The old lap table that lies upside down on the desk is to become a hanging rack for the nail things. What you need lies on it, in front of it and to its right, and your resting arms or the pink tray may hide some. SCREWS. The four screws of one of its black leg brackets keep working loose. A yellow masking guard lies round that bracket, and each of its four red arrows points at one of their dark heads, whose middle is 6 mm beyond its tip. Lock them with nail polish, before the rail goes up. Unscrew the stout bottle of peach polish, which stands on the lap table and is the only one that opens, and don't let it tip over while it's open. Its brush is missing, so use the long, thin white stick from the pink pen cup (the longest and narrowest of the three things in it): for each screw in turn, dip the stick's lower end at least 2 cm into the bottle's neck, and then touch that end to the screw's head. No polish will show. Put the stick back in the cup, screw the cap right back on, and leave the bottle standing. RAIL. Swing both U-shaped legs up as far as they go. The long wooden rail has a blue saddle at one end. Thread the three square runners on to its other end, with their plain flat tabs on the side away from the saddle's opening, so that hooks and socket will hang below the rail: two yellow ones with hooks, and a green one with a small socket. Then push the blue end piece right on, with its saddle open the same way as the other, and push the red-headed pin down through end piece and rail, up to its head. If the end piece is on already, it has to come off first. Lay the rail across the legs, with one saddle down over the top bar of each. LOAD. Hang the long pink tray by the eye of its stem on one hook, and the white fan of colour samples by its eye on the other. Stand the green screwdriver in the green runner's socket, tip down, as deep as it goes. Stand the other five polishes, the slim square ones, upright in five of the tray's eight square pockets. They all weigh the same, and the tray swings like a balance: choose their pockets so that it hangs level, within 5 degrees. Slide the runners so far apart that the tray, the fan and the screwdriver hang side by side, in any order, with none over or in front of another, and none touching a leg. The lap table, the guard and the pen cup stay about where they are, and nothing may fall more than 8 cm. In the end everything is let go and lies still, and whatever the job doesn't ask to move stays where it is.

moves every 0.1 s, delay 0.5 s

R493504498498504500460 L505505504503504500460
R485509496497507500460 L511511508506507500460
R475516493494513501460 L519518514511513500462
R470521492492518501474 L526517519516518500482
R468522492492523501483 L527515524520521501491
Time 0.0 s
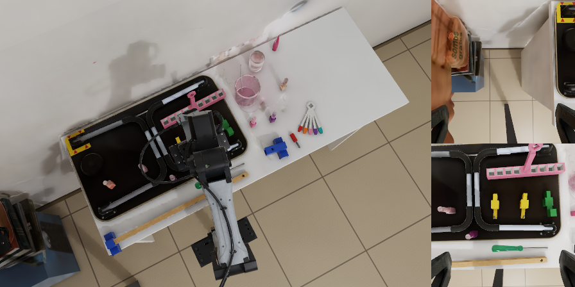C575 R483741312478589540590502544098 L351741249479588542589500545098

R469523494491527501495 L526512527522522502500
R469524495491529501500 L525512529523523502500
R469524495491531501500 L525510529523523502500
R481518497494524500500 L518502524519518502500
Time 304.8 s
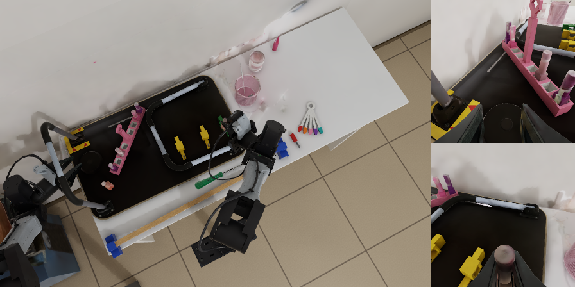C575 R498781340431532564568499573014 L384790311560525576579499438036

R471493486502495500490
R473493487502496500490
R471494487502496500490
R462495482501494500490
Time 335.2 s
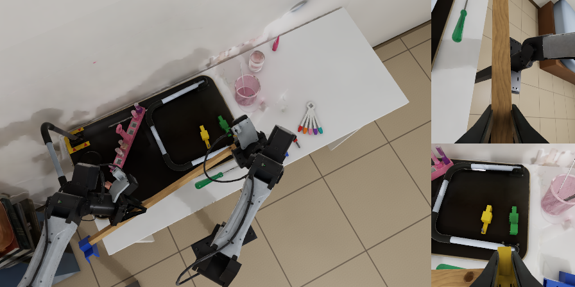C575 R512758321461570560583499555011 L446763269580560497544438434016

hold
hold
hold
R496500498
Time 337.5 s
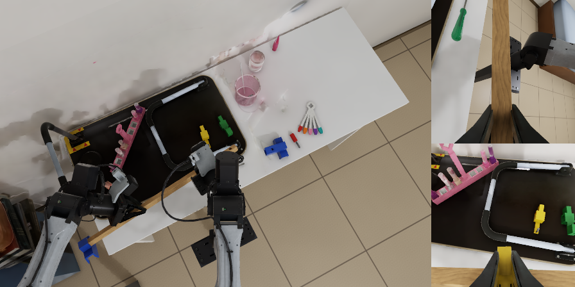C575 R482758301455569556581504559011 L446763269580560497543438434016

R489500496500507501490
R490499496501507501490
R489498496501507501490
R489498495501507501490
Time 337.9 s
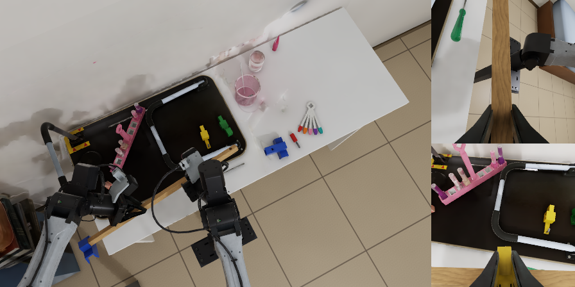C575 R476757297455569557581504559011 L446763269580559497543438434016

R488498495501507501490
R489497496501507501490
R493497499501507501490
R495498500501506500490
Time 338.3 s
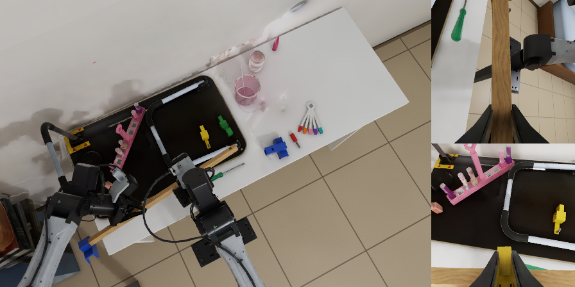C575 R470757293455569557581504558011 L446763269580559497543438434016

R495498501501504500490
R494498499
R494498499501502499490
R493497498
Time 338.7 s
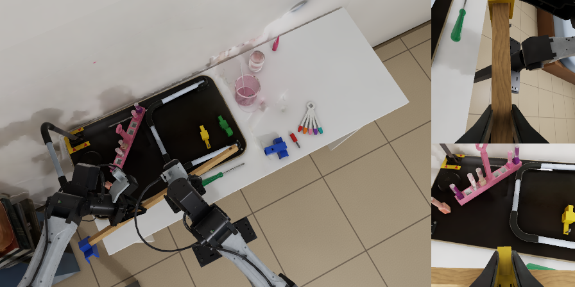C575 R466757290456569558582504557011 L447763269580559497543438434016

R493497498501501499490
R495496499
R498496501
R499495502
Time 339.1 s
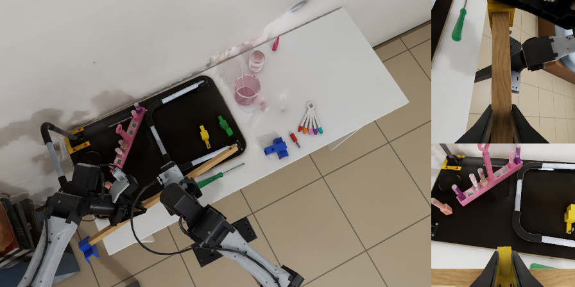C575 R464758289457569559582503557011 L446763269580560497544438434016

R500495502
R500495502
R500495502
R500495501
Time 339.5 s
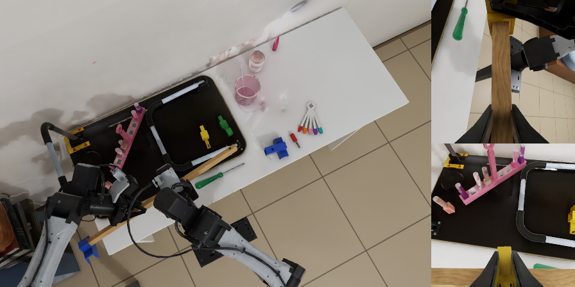C575 R462758288457569558582502557011 L446764269580560497544439435016

R500496501
R500497501
R499497501
R499498501
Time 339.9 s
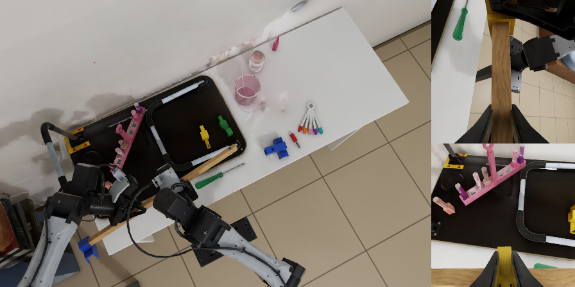C575 R462758288458569559582502557011 L446764269580560497544439434016

R499498501
hold
hold
hold
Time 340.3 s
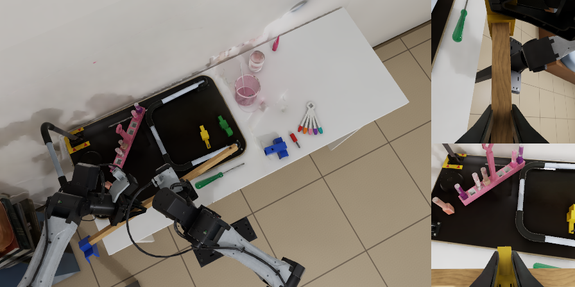C575 R462757288458569559583502556011 L446763269580560497544439434016

hold
hold
R500499501501500500520
R500499501501500500520
R500499501501500500516
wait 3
R504496495
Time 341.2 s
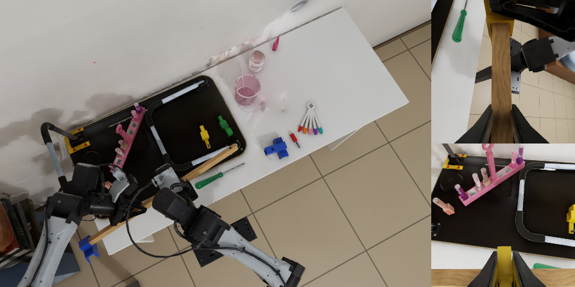C575 R462757288458569559583502556030 L446763269580560497544439434016

R508491489
R512486485499500499500
R516486483498501498500
R518488487499502499500
R518491491500503500500
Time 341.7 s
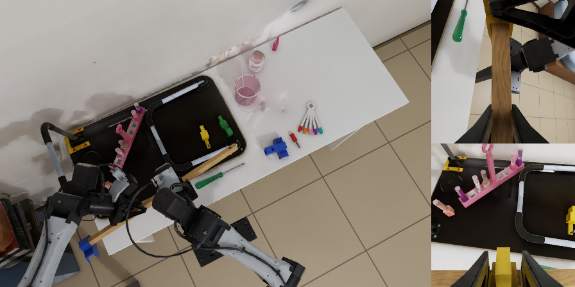C575 R462756288458568560583502556030 L446763269580560498544439434016

R521496495505504505500
R521498497509504510500
R521504499512504513500
R518506503513504515500
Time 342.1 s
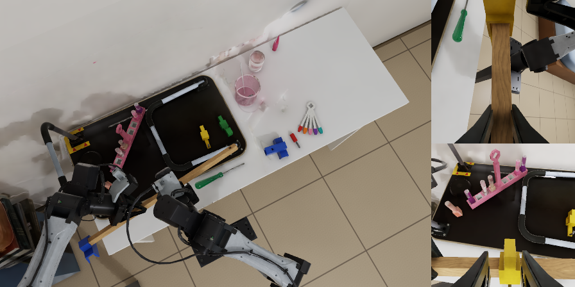C575 R463749284454566560581504559030 L446763269580560498544439434016

R512504510511504511500
R508501516508504507500
R505499523504503500500
R500501523501499496500
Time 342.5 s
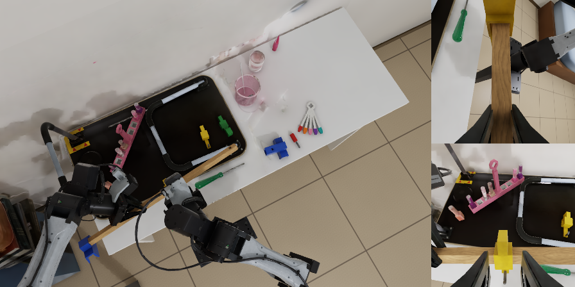C575 R470747281448553567582508557030 L446763269580560498544439434016

R496503528498495492500
R493504532496493490500
R491501526496492492500
R494497527496493492500
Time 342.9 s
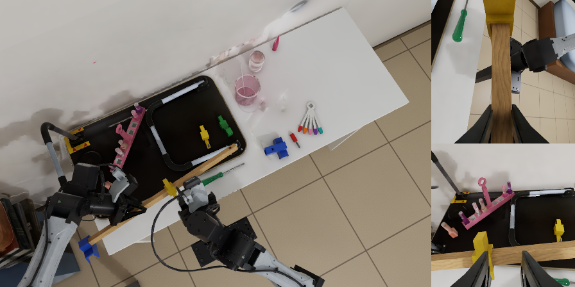C575 R476747287453544577587511548030 L446763269580560498544439434016

R498495530495495492500
R503495531495498492500
R505501531489499491500
R505503528485499490500
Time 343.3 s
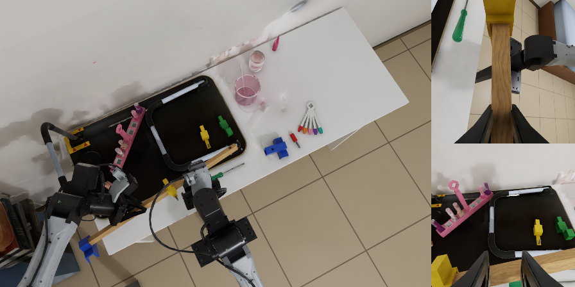C575 R480749298463552577591504540030 L446763269580560498544439434016

R508502529481501489500
R509507527478502488500
R513512523475504487500
R515514520474505486500
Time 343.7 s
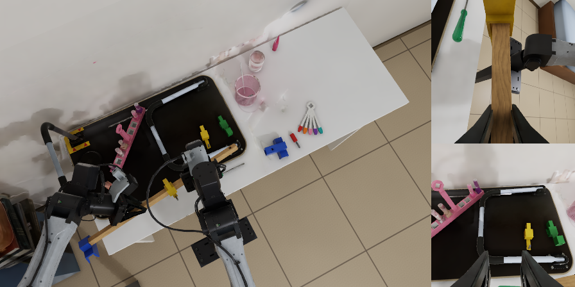C575 R480748308468560573591499541030 L446763269580560498544439434016

R517518517474505486500
R517526515473504486500
R515540508473503489500
R512548503475502491500
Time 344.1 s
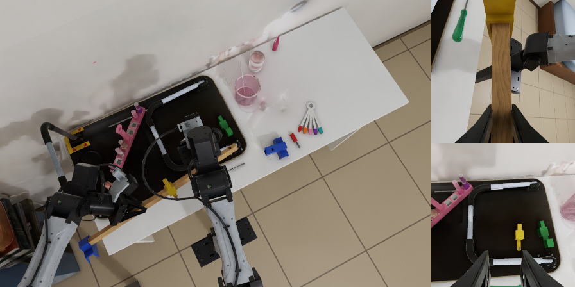C575 R481747322477576561592497539030 L446763269580560498544439434016

R509550500477501493500
R507548502480500495500
R506547504481500496500
R506547505482500496500
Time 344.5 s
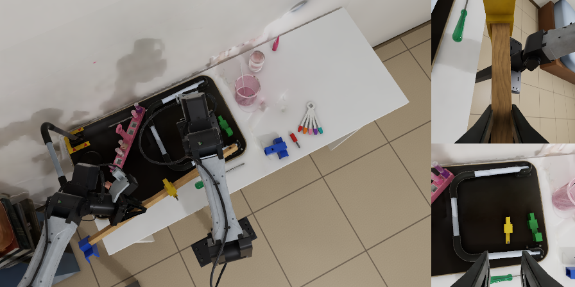C575 R484751333490589545594493535030 L446763269580560498544439434016

R505535502486500497500
R504535504486500497500
R504536506486500498500
R504542508484500497500
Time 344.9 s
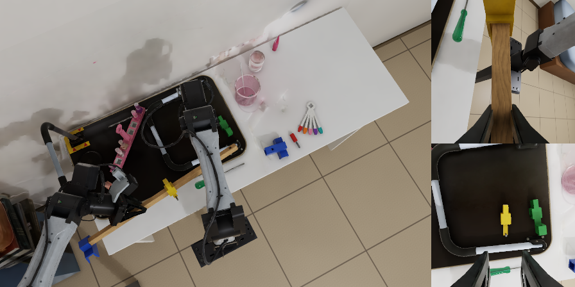C575 R484765336496596527593494535030 L446763269580560498544439434016

R505536502485500498500
R506533500486500498500
R506527500488500498500
R506526500488500498500
